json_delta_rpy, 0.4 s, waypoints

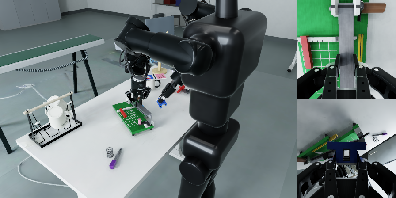R 255 -1 127, 36 60 -71, -57 75 35, 39. L 374 24 71, 12 -6 -99, -46 -89 0, 26. Camera -257 801 704, 50 -69 -52, -81 -59 0

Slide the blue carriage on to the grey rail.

{"right": {"position": {"x": -16.4, "y": 52.3, "z": 6.9}, "rotation": {"roll": 4.8, "pitch": -13.7, "yaw": 9.0}, "grip": 0.00}, "left": {"position": {"x": 0.2, "y": -0.1, "z": 0.0}, "grip": 0.00}}
